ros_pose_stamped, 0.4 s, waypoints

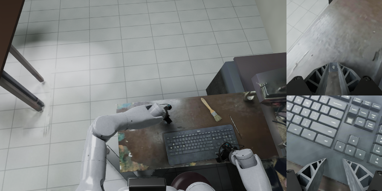R 232 -458 27, 31 16 -94, 45 -89 0, 29. L 468 -147 53, 29 -35 -89, -78 -63 0, 15. Camera 76 21 1251, 40 -2 -91, -2 -100 1
right_pose: {position: {x: 0.2322, y: -0.4583, z: 0.0271}, orientation: {x: -0.957, y: -0.230, z: -0.171, w: 0.043}}
right_gripper: {position: 0.0293}
left_pose: {position: {x: 0.4677, y: -0.1471, z: 0.0531}, orientation: {x: 0.877, y: -0.420, z: 0.211, w: 0.100}}
left_gripper: {position: 0.0153}

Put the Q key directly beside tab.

right_pose: {position: {x: 0.2321, y: -0.4583, z: 0.0271}, orientation: {x: -0.957, y: -0.229, z: -0.171, w: 0.042}}
right_gripper: {position: 0.0303}
left_pose: {position: {x: 0.3185, y: -0.1918, z: 0.0588}, orientation: {x: 0.753, y: -0.619, z: 0.177, w: 0.139}}
left_gripper: {position: 0.0112}
